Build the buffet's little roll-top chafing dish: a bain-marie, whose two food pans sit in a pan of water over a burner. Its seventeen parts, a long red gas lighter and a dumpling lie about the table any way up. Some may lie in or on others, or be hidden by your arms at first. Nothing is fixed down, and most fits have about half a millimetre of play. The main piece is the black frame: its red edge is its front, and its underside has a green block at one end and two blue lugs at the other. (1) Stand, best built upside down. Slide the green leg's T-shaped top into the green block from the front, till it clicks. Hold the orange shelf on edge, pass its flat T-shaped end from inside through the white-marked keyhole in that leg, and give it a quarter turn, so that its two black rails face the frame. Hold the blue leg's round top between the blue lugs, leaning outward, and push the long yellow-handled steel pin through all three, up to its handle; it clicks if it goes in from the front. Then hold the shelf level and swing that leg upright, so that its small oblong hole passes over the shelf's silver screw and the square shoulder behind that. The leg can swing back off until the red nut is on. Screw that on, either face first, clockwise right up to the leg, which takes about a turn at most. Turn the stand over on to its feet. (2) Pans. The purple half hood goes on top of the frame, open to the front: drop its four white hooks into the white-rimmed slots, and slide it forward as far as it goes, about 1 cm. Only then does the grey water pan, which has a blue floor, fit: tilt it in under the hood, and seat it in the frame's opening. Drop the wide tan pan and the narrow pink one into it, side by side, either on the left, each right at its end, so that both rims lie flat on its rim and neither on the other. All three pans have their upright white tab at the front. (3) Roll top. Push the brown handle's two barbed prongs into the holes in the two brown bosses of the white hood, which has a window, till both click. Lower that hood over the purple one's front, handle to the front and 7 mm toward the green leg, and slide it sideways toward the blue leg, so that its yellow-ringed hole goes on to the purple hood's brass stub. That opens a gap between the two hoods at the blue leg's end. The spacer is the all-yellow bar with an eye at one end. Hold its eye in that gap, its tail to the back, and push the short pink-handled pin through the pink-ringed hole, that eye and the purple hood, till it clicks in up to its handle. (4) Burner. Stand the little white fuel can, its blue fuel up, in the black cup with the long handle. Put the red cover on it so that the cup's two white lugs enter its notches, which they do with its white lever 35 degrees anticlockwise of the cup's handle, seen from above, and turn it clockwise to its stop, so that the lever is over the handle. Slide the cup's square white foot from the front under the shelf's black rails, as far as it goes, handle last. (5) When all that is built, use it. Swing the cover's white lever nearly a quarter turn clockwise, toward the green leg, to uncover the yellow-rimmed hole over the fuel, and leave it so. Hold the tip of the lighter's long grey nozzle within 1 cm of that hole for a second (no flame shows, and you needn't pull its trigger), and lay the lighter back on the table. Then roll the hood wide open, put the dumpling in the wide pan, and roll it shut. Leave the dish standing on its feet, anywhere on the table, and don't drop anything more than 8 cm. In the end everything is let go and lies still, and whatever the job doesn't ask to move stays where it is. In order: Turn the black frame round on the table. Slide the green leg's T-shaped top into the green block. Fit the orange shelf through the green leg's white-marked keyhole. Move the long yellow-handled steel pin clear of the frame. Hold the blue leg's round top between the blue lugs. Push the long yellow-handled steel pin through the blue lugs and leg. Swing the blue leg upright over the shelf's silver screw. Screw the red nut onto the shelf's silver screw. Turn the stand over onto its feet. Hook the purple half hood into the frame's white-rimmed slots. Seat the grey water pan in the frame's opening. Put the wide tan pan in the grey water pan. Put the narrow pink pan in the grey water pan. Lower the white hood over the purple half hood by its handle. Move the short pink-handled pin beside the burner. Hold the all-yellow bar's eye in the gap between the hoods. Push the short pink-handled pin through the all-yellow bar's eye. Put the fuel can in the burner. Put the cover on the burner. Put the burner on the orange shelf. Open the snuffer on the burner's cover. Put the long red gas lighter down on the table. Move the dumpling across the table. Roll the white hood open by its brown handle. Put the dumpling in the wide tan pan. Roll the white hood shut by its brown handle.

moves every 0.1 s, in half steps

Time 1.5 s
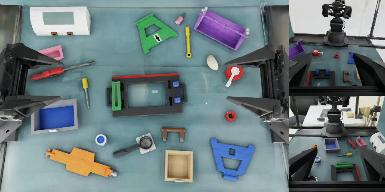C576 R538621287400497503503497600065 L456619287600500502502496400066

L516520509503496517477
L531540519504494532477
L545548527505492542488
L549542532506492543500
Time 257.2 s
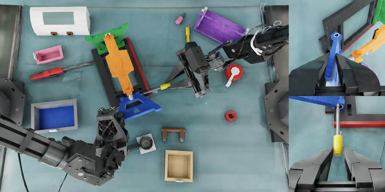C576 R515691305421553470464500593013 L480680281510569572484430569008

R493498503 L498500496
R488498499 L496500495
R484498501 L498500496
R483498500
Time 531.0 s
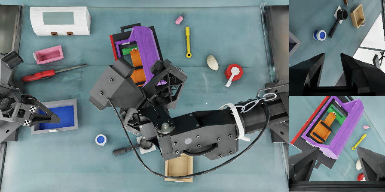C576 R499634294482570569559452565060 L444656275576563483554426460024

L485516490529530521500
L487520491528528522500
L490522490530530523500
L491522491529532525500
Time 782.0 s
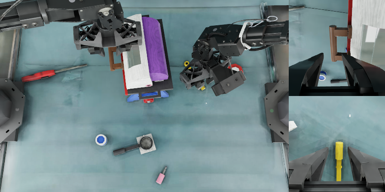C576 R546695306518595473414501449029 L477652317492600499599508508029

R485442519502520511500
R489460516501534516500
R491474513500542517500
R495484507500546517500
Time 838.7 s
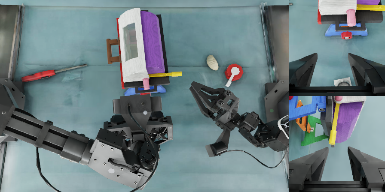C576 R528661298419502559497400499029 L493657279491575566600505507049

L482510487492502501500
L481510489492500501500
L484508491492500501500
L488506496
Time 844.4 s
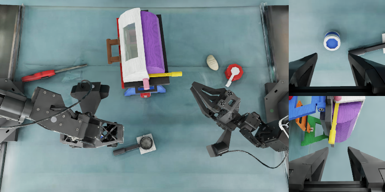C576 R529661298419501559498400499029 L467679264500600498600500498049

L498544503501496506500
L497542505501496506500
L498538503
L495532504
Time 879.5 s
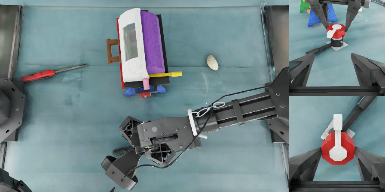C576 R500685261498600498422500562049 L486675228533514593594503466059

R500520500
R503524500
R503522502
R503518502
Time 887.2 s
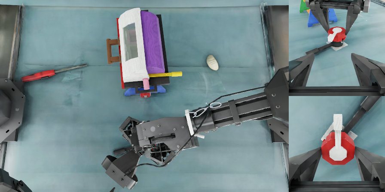C576 R501688261500600497421502562049 L486675228533514593594503466059

hold
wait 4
R499502502500502503490
R500504500
R503508500
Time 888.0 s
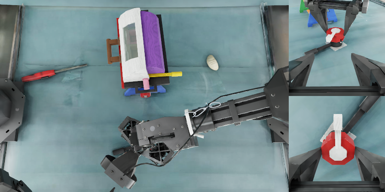C576 R499688261498600497421500562049 L486675228533514593594503466059

R507510500
R509512501
R510516500
R510514500
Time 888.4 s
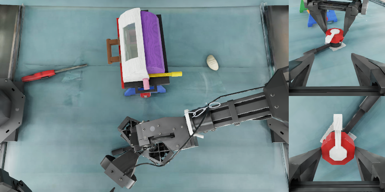C576 R499689261497600497422500562049 L486675228533514593594503466059

R510512500
R512510501
R509508501
R510508500
R510508500
R510508502
R510508500
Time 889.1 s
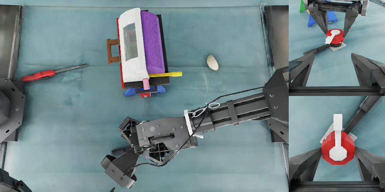C576 R499690261498600497422500562049 L486675228533514593594503466059

R509506501
R508504499
R508504499
R507504500
R506504499
R506504499
R507504500
R507504500
R507504500
R507504500
R504502501
R504502501
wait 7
R500504500
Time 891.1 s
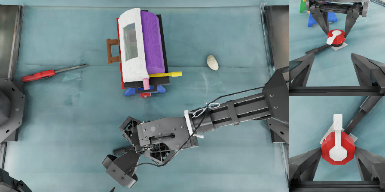C576 R500690262499600497422501563049 L486675228533514593594503466059

R497510500500502500490
R498512499
R498510499500518500490
R500510500500534497490
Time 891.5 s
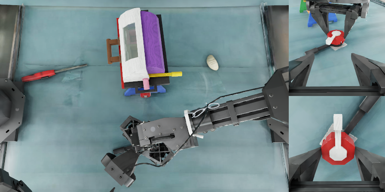C576 R500691262498600498427500568049 L486675228533514593594503466059

R500510503500542497490
R500508500500544497490
R500508500500544497490
R499508502498544499490
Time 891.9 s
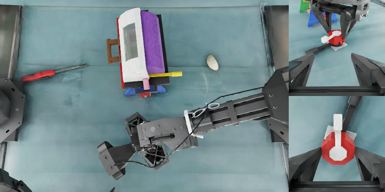C576 R500691261498600498449500586049 L486675228533514593594503466059

R498508499498544499490
R498508499498544499490
R499508502498544499490
R499508502500544497490
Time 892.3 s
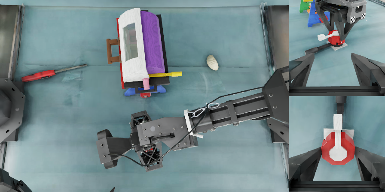C576 R500691261497600499473500596049 L486675228533514593594503466059

R500508500500528497490
R500508500500510497490
R497506500
R497508500
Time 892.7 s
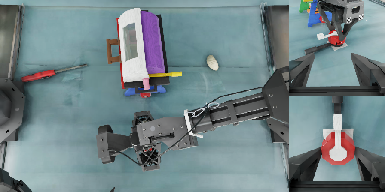C576 R500691261497600499484501599049 L486675228533514593594503466059

R497508500
R497508500
R497508500
R497508500
R497508500
R497508500
R497508500
R497508500
R497508500
R497508500
R498504499
R498502499
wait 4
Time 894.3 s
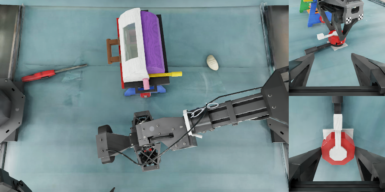C576 R500691261498600499484501599049 L486675228533514593594503466059

hold
hold
hold
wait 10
R500502500500498503516
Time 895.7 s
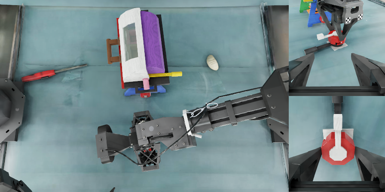C576 R500691261498600499484501599049 L486675228533514593594503466059

R501502498502498501516
R502502501500500500514
hold
R502496501
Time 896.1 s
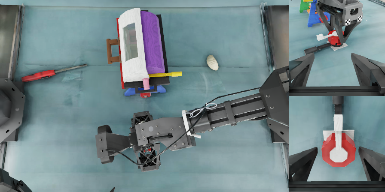C576 R500692261498600498485501599064 L486675228533514593594503466059

R502496501
R502496501
R502494501
R502494501
R502494501
R502494501
R502494501
R502494501
R502494501
R500494500
R500496500
R500496500
R500496500
R500496500
R499494502
R499494502
R499494502
R500494500
R500470500 L492502514495512507474
R500452500 L487504522490522510474
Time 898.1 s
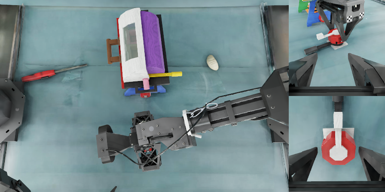C576 R501690261499600499485501599064 L485676229536515592593505462042

R498450499 L487496522489520509485
R493450495498498506500 L487490515490516508500
R497456493500496507500 L488492514493514507500
R497458493500496507500 L489492512493512507500
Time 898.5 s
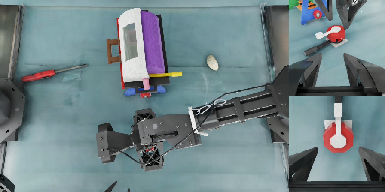C576 R502684262498600499484501599064 L483677232545521587588507453034

R500464493499496504500 L490492510494510505500
R502472490498494503500 L491492509495508504500
R501474488499494504500 L491494509495508504500
R502476487 L491494509498506503500
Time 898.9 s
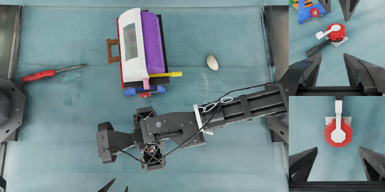C576 R502680262497600499482501598064 L482677234548525584585509448034

R505478486 L493494507496506502500
R504480488 L494494505496506502500
R502486490 L495492504
R501492491 L495492504
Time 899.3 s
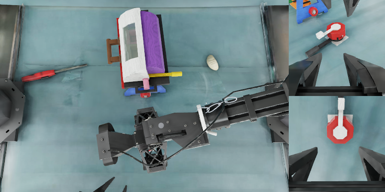C576 R503678261497600499482501598064 L482677234550527582584509446034

R500494493 L496494502
R500494493 L497492500
R500494493 L497494500
R500496493 L497494500
R500496493 L497494500
R500496493 L497494500
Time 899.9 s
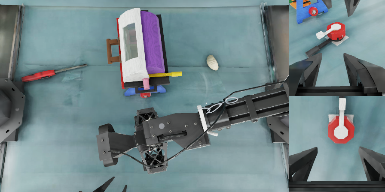C576 R503678260496600499481501598064 L482677234550527582583509446034

R501496496 L497494500
L497494500
L497496500
L496496502
L497496500
L497496500
L497496500
L498496503
L497496500
L498496503
L497496500
L497496500
L499496502
R520486485498492503500 L491496509497508505500
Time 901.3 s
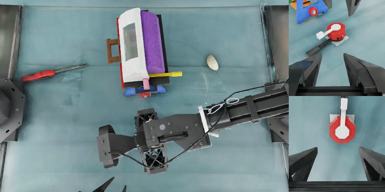C576 R503677260496600498481501598064 L481677235551527582583509445034

R542472468498484506500 L485498519493518510500
R550462460497480508500 L483498525489522512500
R558468452496480509500 L483498525489524512500
R562480453497482508500 L482500526489524512500
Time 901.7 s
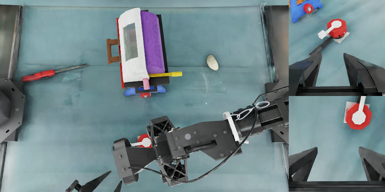C576 R512671253491600496470501595064 L479676238559536572574511434034

R561486458497482508500 L482502526491524513500
R564492454497480508500 L482504526491524513500
R564496454497480508500 L483504527491524513500
R562498453497482508500 L483508527491524513500
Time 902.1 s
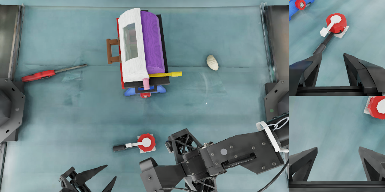C576 R523668244486599493459501591064 L475677242566545560563511423034

R562500453498482506500 L484510533492524514500
R564500454500482507500 L485510536492524514500
R563502456498482506500 L488512535492522514500
R539504471499488504500 L491512528498514510500
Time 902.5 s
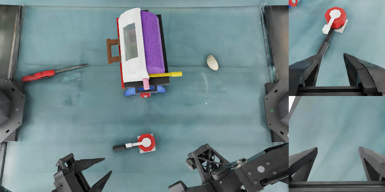C576 R533666237483598490449500586064 L473677245570553548551509415034

R515508489 L490516532495520514500
R499510502 L486520537493528517500
R498510503 L490516535495520514500
R498510503 L493522534495518514500
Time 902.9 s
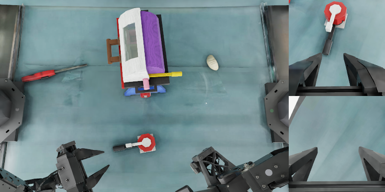C576 R536666235482598489447499585064 L472678250572561534538507408034

R498510503 L494526530495522514500
R496510502 L494526533495522514500
R496510502 L494520525498514510500
R496510502 L496522519500512510500
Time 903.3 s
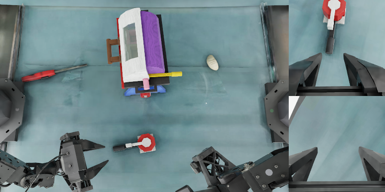C576 R536666235482598489447499585064 L471680253572566523527504404034

R496510502 L499522516500512510500
R497510500 L501524520499512512500
R497510500 L500524522498512510500
R496510502 L500526522498512510500
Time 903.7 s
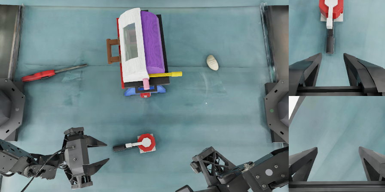C576 R536666235482598489447499585064 L472682255571569516519503402034

R496510502 L497524518499510509500
R497508500 L498518513500504507500
R499506502 L496514509
R499506502 L494514508
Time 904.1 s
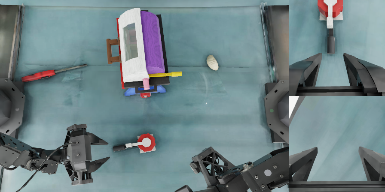C576 R536667235482598489447499585064 L472683256570570512515502401034

R499506502 L496512509
R499506502 L496514509
R499506502 L496514509
R499506502 L495514511
R499506502 L495514511
R499506502 L495514511
R499506502 L495514511
R499506502 L495514511
L496514509
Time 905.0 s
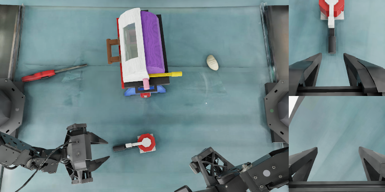C576 R536667235482598490447499585064 L472684256570571512515502401034

L495512504
L496510502
L499508502
L499508502
L499508502
L499508502
L499508502
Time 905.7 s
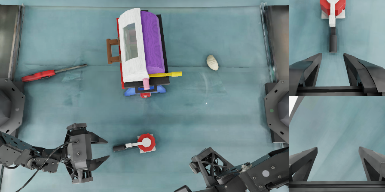C576 R536667235482598490447499585064 L472684257569571513515503401034

L498506503
hold
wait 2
L512514501
L522524503
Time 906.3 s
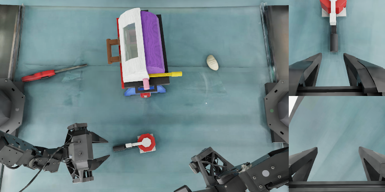C576 R536667235482598490447499585064 L472687258568572513515504401034

L525522503
L531514497
L529508493
L525506496
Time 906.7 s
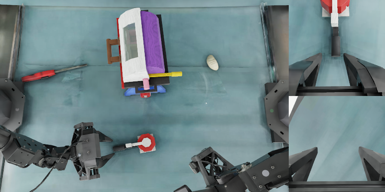C576 R536667235482598490448499585064 L475691259568572514515505401034

L523502494
L521502495
L522502493
L523502494
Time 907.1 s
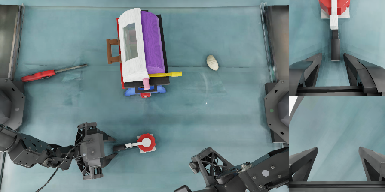C576 R536667235482598490448499585064 L477693259568572514515505401034

L522502493
L516498494
L513494495
L512492494
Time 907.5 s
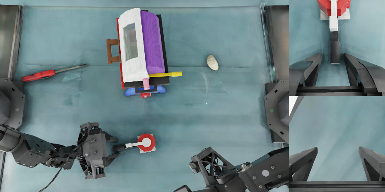C576 R536667235482598490448499585064 L478694259568572514515505401034

L512492494
L512490494
L512492494
L512490494
L512492494
L512492494
L512490494
L509490494
L509492494
L509490494
L513488492
L518484488496498495500
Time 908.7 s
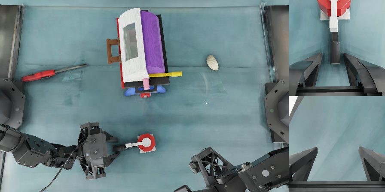C576 R536667235482598490448499585064 L478694259567573514515505401034

L513486492
L505492496500500497500
L505494496
L505494496
L505494496
L505494496
L505494496
L505494496
L505494496
L503494495
L503496495
L502496497
L502496497
L502496497
L502496497
L502496497
L502496497
L502498497
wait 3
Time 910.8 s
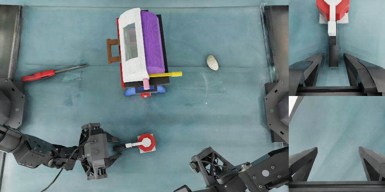C576 R536667235482598490448499585064 L480693258568572514516504401034

L500498500500500500466
L500498500500500500466
L501498498500500500480
L498500499500500500486
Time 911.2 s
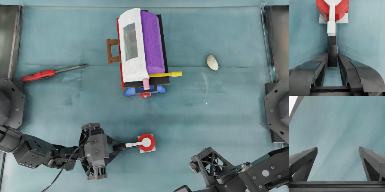C576 R536667235482598490448499585064 L480693258568572514516504401014

L500500500500500500486
L500500500500500500486
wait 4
R497504529500502514496 L500476500
R493506559500504532500 L500452500
R492502570498506538500 L513430502488500496490
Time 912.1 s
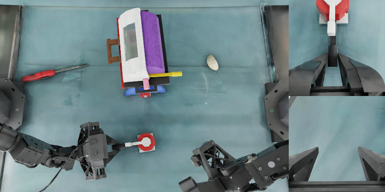C576 R534668241472595490448494585061 L479689258568572514514505401014

R493502569499504536500 L527420507479500492490
R497504564500504532500 L536420515474500492490
R499506560499504529500 L536418522476502488490
R498506562499504529500 L534416524476504486490
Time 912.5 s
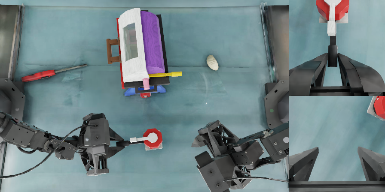C576 R533669251454588490452485586061 L484676261572570503513491401014

R498508562499504529500 L533416523479504485490
R501508544498502520500 L526436516485504490490
R501508544498504520500 L520438521486502488490
R501510554498504523500 L517430524486504485490
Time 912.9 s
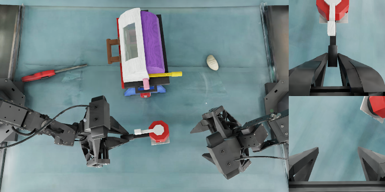C576 R532669259443581490456479587061 L488666264575566496510483402014

R499508565499506526500 L518418534485504482490
R500510549499504519500 L515438528488502486490
R501510552497506518500 L509440533489498488490
R501512562498508520500 L503436541490498486490
